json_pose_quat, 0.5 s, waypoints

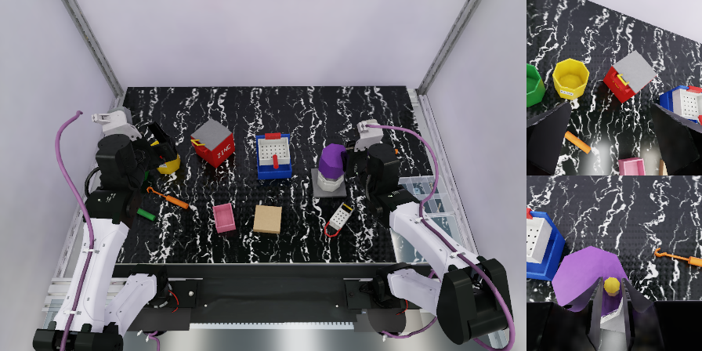R 349 -215 177, 92 21 -33, 22 -98 -1, 15. L 309 291 281, 95 2 -32, 12 -94 31, 86. Camera -176 11 952, 51 1 -86, 0 -100 -1
{"right": {"position": [0.349, -0.215, 0.177], "rotation": [0.066, -0.811, -0.086, -0.575], "gripper": 0.015}, "left": {"position": [0.309, 0.291, 0.281], "rotation": [0.089, 0.800, 0.141, 0.577], "gripper": 0.086}}

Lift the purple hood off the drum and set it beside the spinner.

{"right": {"position": [0.352, -0.215, 0.211], "rotation": [0.061, -0.824, -0.090, -0.556], "gripper": 0.000}}
